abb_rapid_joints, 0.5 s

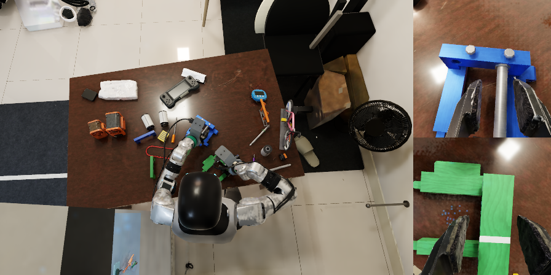R joints -33 -56 36 -37 77 62 -25, 221 -83 45, 39 39 -83, 70 -71 0, 53. L joints -39 14 -16 2 -16 55 -9, 375 19 43, 68 -46 -58, -56 -83 0, 37. Camera 1 -12 1078, 31 2 -95, 1 -100 -1
T_ROB_R: MoveAbsJ [-33.3,-55.8,36.4,-37.2,77.4,61.6,-25.2], vmax, fine, tool0;
T_ROB_R: g_MoveTo 52.7;
T_ROB_L: MoveAbsJ [-38.9,14.2,-15.6,1.6,-15.7,55.3,-8.6], vmax, fine, tool0;
T_ROB_L: g_MoveTo 36.9;

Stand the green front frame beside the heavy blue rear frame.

T_ROB_R: MoveAbsJ [-32.8,-55.6,37.1,-36.1,74.9,60.4,-23.7], vmax, fine, tool0;
T_ROB_R: g_MoveTo 51.6;
T_ROB_L: MoveAbsJ [-39.4,13.9,-16.1,3.6,-15.3,53.6,-9.0], vmax, fine, tool0;
T_ROB_L: g_MoveTo 35.5;
